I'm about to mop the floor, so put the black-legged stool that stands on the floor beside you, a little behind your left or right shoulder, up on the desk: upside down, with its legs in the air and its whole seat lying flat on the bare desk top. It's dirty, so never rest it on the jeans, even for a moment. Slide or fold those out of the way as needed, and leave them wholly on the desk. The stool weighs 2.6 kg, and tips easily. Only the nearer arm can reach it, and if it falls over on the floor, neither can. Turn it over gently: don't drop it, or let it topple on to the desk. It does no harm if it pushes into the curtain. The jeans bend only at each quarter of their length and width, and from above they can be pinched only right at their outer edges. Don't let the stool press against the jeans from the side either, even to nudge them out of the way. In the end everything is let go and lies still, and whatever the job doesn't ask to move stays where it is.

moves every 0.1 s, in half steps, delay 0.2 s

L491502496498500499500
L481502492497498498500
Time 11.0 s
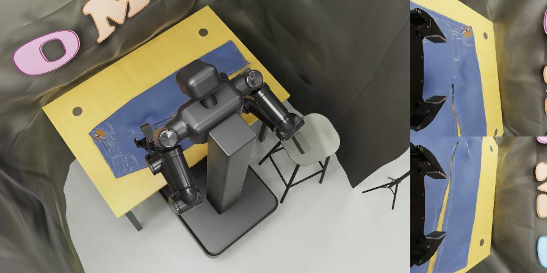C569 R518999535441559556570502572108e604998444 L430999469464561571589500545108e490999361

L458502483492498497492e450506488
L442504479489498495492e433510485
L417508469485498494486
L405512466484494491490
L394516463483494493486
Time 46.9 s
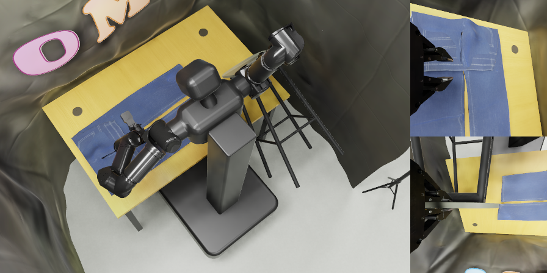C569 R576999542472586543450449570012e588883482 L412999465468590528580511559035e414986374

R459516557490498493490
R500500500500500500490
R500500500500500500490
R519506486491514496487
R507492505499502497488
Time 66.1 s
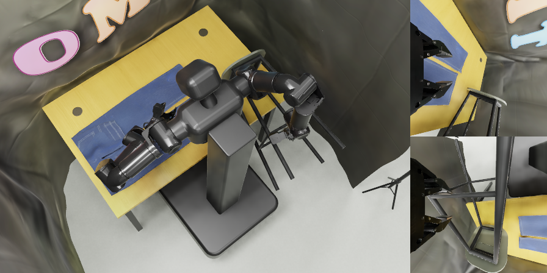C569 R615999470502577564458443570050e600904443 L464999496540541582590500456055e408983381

R498510489 L487498494
R499504494 L494498498
hold
hold
L499496502
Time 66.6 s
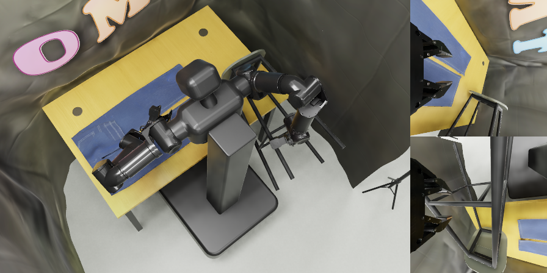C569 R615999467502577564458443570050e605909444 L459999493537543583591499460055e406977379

L499496502
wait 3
R503508507
R504516512
R506532526502500501495e544534521
R508544535502500501495e557546527
R499548536501498503493
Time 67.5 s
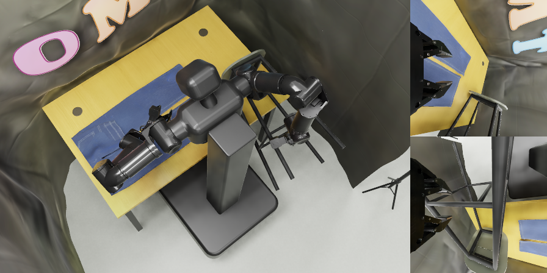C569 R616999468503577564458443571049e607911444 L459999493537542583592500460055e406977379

R500544532500500500495
R502530526501500498495
R499518519e523522516
R500508510502500501460e518512520
R495504504501498503460
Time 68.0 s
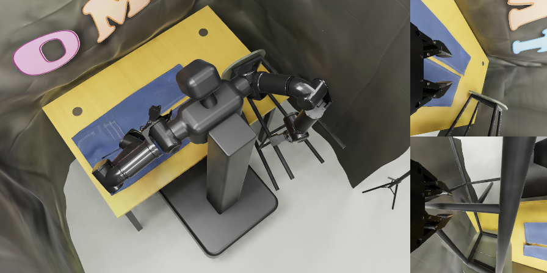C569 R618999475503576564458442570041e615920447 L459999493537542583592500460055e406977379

R498502499499500502471
R499502497497500501487
R499502497497500501487
R499502497497500501487
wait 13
R504496505498498499490
R511488512497496498490
R515482520495494497490
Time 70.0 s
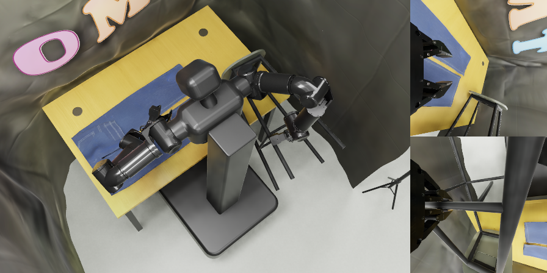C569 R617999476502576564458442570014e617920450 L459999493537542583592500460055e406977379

R516478523497494498490
R519470532495490497490
R525462544495488494490
R532452559491484492490
R534446567490480490490
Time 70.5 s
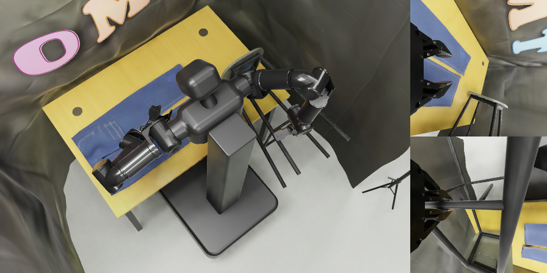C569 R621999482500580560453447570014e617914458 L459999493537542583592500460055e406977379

R533442576491478489490
R530442579488478489490
R526442581489476488490
R524442585489476488490
R519444586491476489490
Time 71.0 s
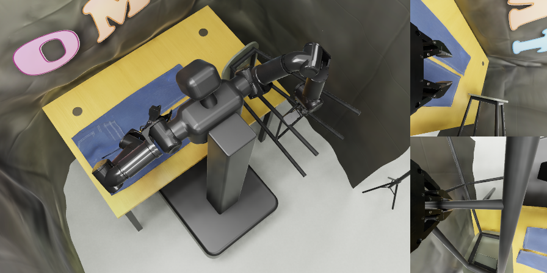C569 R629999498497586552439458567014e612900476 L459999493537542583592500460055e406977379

R516444589492474487490
R511452583495476487490e458468505
R507456575495478487490e467476485
R505462564498484492490
R501464569498482492490
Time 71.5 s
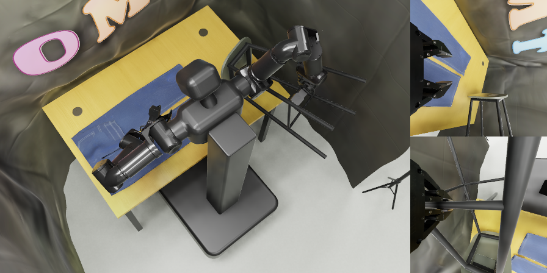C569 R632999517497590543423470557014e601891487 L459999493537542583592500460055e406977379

R498464569497482491490e483490493
R496466565498482489490e491494477
R492466568500482490490
R489464573500480490490
R488466567498480492490e498500492
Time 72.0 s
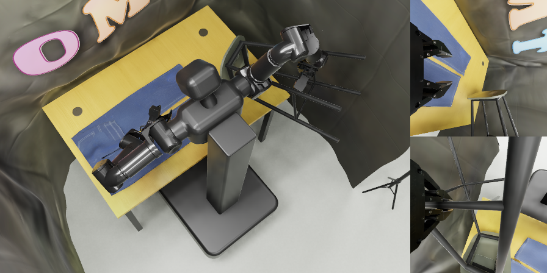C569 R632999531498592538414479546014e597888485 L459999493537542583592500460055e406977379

R483468564498480492490e508504481
R480466571501480491490
R478468570501480491490
R476470563500480490490e507504500
R473470564499478487490e515508493
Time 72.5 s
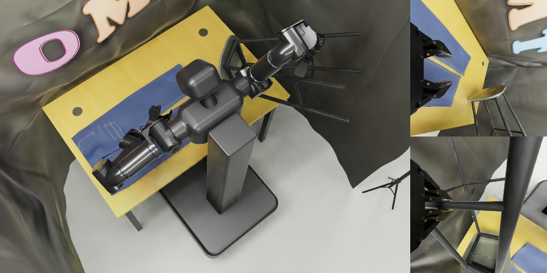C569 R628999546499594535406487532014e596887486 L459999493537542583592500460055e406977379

R470472564503478492490
R466472564501478491490
R464472560501478488490
R466474557501478488490e515510503
R461476553501478488490e526514498
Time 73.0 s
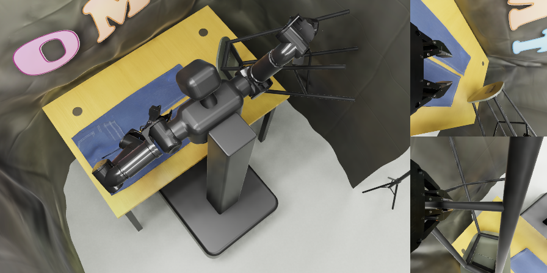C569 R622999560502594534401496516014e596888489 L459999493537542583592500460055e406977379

R453472558502474489490
R453472555504476491490
R453474548502476489490
R451474546502474487490e510508514
R455476544504476488490e518512510
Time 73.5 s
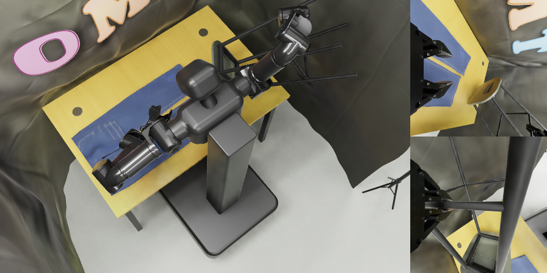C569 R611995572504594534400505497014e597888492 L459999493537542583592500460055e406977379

R446476543505476489490
R440474541506474487490
R449476535505476489490e504504512
R448478530505476489490e509508508
R439474528506472487490
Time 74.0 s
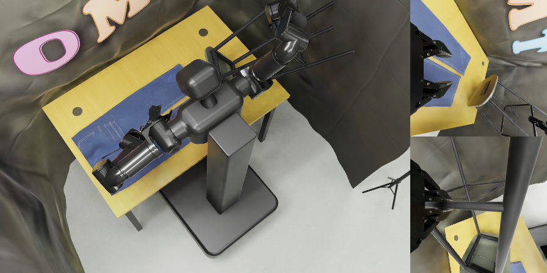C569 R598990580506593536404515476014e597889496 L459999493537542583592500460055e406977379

R445476523508476488490
R447478517508476488490
R441476515507472486490e505504503
R449478514508476488490e514508505
R446478509511476491490
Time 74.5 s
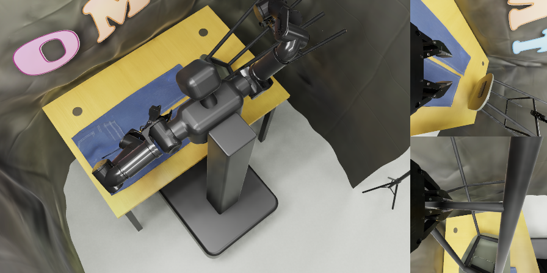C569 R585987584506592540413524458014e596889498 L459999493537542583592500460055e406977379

R439478504511472488490
R451480505508478491490
R452480499511476491490e506502495
R444480493514470487490e510502490
R430478486515462489490
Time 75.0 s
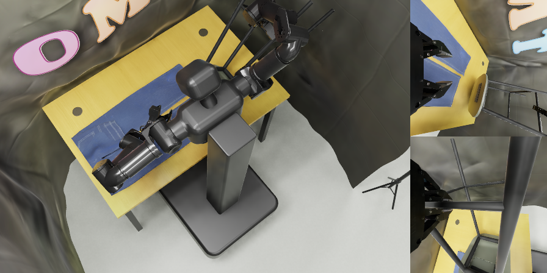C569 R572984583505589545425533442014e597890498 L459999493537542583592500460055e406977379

R433480481515462489490
R440482478516462491490
R445482477516462491490
R453484477515464493490
R456484479515462496490
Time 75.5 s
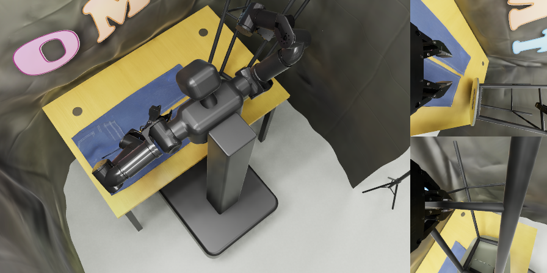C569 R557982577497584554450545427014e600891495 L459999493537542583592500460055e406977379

R461484486514462497490
R462484491513462499490e529520472
R466482503512462501490e531524480
R472482512509462501490
R473480528508464503490
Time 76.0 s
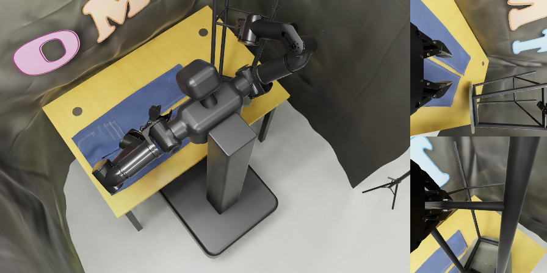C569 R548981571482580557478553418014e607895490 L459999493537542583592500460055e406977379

R471478538509464504490
R466478552508462506490
R465476561507462505490
R467476562507468505490
R471478560508474503490
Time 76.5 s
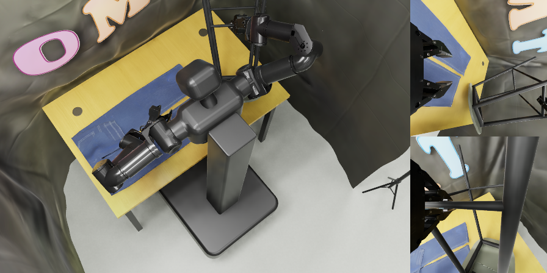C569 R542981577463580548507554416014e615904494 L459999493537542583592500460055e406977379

R476478552508478503490
R486480539508488503490
R487480533508490503490
R486478531506488502490
R485478529506488502490
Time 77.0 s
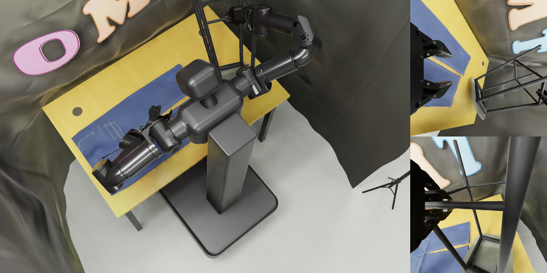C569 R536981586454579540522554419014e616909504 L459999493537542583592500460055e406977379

R487478525508490503490
R485480521508490503490
R487480523506492502490
R490480522506494502490
R486480520506492502490
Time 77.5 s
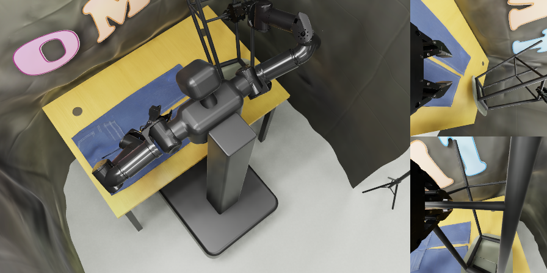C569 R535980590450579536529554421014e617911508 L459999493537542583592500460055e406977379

R489480516505494503490
R492480512505496503490
R493482507506498502490
R493482507506500502490
R493482507506500502490
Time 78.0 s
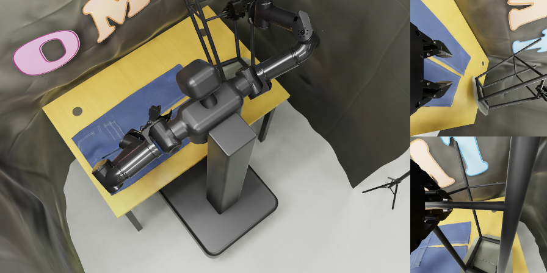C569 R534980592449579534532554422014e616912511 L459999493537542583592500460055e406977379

R494482508506500502490
R493482507506498502490
R495482507506498502490
R495486507
R498486506
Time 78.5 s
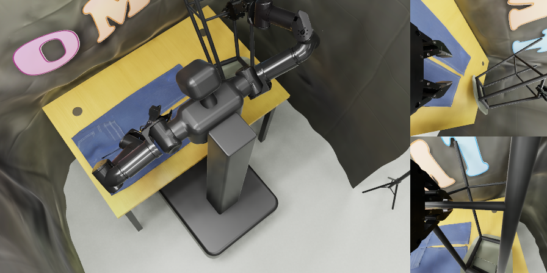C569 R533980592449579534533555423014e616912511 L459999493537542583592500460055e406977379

R498488506
R498488506
R498488506
R498488506
R500500500500500500490
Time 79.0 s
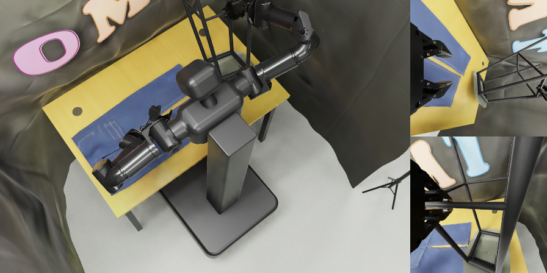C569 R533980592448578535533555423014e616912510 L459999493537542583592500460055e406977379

R500500500
R506500492
R510498482
R508498488e503496485
R504498498
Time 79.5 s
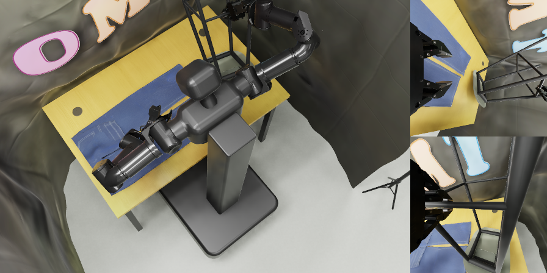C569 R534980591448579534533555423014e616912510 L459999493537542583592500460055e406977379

hold
hold
R498500503500500500508
R497502505
R494508505500500500514
R495518504498502499505
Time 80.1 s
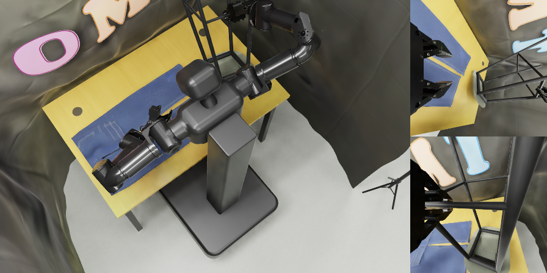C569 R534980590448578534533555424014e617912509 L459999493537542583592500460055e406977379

R502522501
R504526498
R504528498495502497500
R503530499495500497500
R502528497495500497500
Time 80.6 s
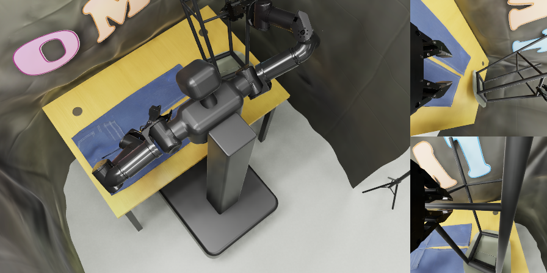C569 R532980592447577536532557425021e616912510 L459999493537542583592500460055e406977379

R502526497494502498500
R503524495494502498495
R505524493494500498495
R505520493495500497495
R505520493495502497495
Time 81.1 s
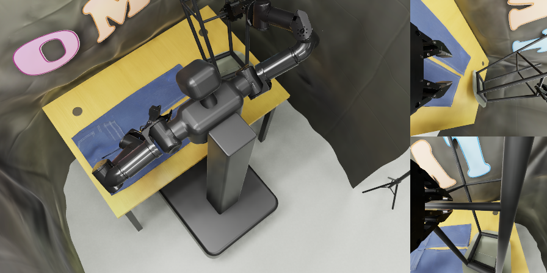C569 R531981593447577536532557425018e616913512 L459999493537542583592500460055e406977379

R505520493495502497495
R506520492494500498495
R505516493494500498495
R505516493495500497495
R505514493497502498495
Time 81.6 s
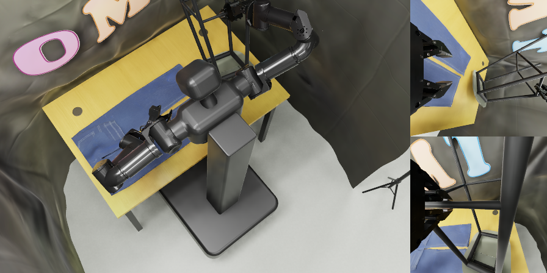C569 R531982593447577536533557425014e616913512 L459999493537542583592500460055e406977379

R505514493497502498508
R505514493
R505514493
R503504499
hold
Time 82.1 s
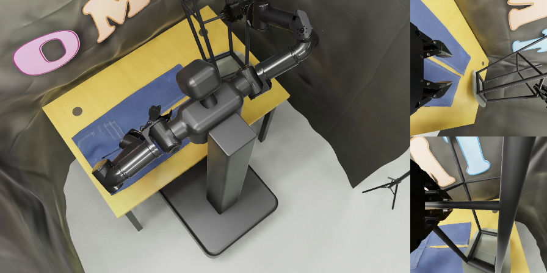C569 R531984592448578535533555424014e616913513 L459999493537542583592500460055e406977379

hold
R502500497
R506500492
R511502481502500501500
R514504473
R519506462503498502500
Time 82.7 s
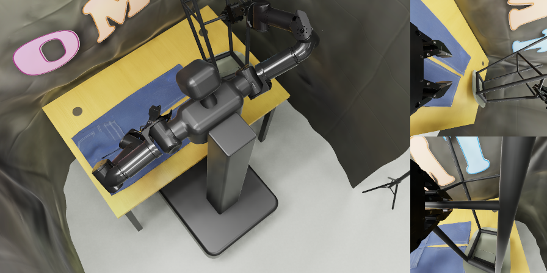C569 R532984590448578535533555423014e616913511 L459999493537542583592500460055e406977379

R522506457506496502500
R531510451506494502500
R536510447506494502500
R544512447506494502500
R545514449508494503500
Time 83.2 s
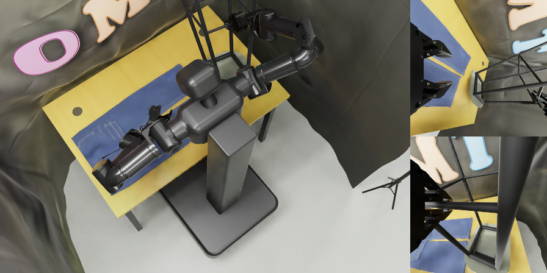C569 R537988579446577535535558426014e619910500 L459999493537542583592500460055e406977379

R529506469507496505500
R529508469505496503500
R536512462507494505500
R529508472505496503500
R528510473505498503500
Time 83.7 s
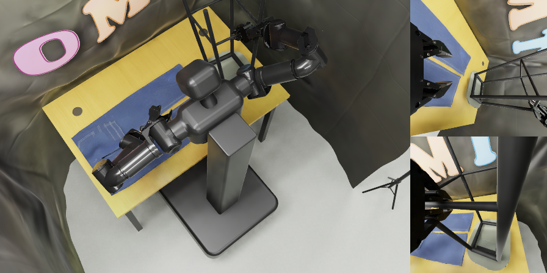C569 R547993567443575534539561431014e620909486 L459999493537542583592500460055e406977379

R532514464507496505500
R535522456507498505500
R529520462507502505500
R513508477
R510506482
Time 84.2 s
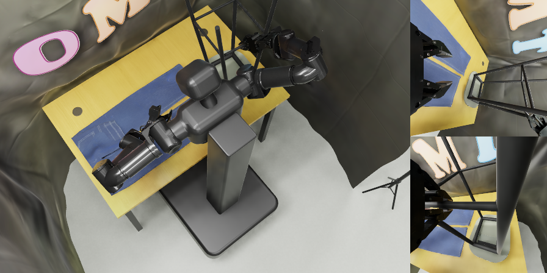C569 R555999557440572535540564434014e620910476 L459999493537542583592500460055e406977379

R511506481507498505500
R509504484
R506502487
R505502489
R503502492
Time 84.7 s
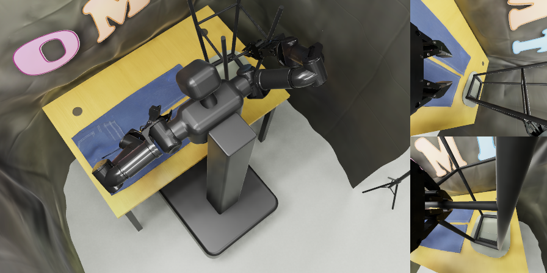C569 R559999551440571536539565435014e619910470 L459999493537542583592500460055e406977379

R502500494
R502498494505500503500
R501498496
R498498496e493490500
R499498494e492488502
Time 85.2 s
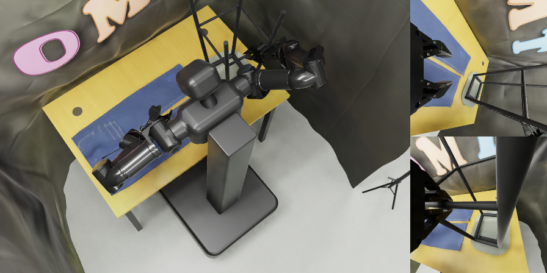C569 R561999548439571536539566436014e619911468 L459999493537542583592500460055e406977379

R502500494
R501498496
R498496499
R497494501
R495492504
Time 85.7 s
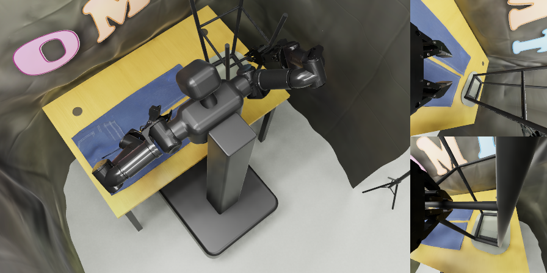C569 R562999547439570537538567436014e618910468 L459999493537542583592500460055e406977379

R495492504
R495492504
R495492504
R496494502
R496496502
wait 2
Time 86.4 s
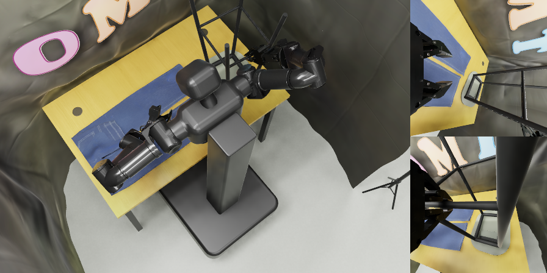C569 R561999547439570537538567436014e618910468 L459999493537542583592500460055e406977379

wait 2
R500500500502500501532
R500500500502500501532
R504502498500500500523
R505506496497500498507
R505506496
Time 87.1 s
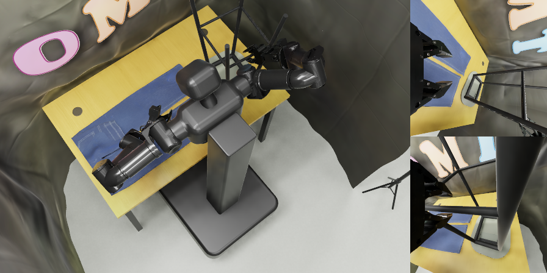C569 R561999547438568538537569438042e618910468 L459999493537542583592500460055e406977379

R503502499
R501502498
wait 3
R505494496
R512488494
R525476488
R536464483
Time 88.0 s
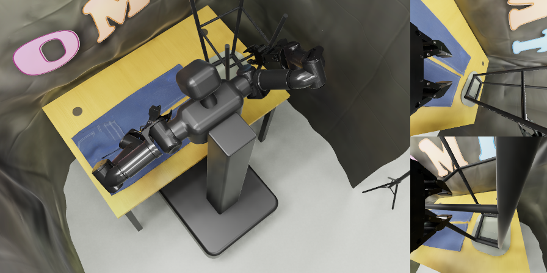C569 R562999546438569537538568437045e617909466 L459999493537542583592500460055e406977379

R554454479
R563448475
R562454480e480510445
R555462484e492522451
R535470492
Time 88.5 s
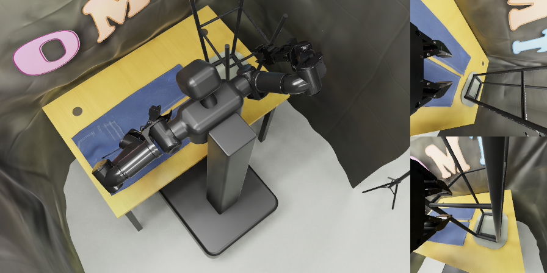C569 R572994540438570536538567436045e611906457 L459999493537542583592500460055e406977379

R522482496
R509492497
R504496501e505516486
Re505516489
R499496502
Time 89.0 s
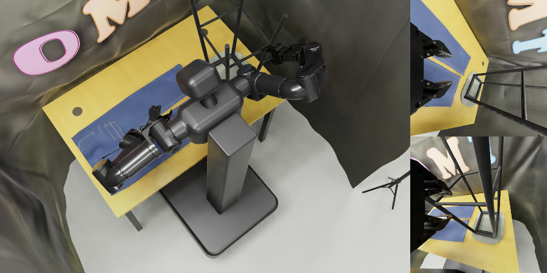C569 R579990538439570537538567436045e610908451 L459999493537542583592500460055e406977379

hold
hold
hold
hold
hold
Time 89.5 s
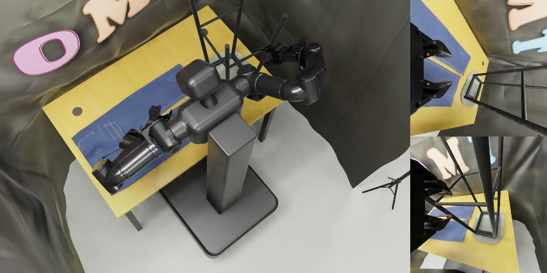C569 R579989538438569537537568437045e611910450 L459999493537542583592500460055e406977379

hold
hold
hold
hold
hold
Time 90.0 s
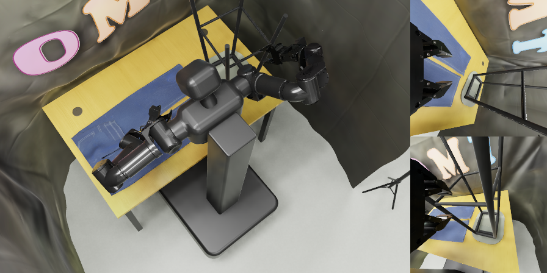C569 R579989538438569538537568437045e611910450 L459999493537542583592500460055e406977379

hold
hold
hold
hold
